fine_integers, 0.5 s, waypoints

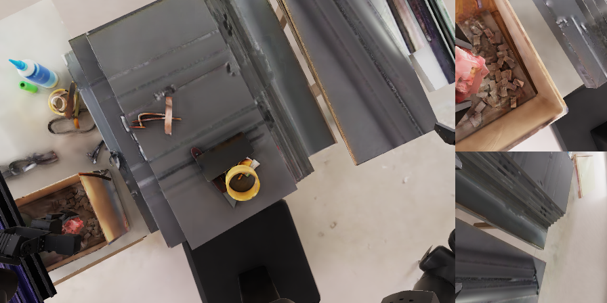R 355 -538 434, 71 40 -58, 49 -87 -1, 107. L 372 430 172, -7 -23 -97, -90 43 -4, 55. Camera 399 -27 1133, 2 -4 -100, -34 -94 3
35460,-53835,43430,-25099,-6406,-12969,10660,37224,42957,17180,15744,-24937,2339,5521

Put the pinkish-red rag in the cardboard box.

35460,-53835,43430,-25099,-6406,-12969,10660,36525,42412,6655,15489,-24812,1852,1545
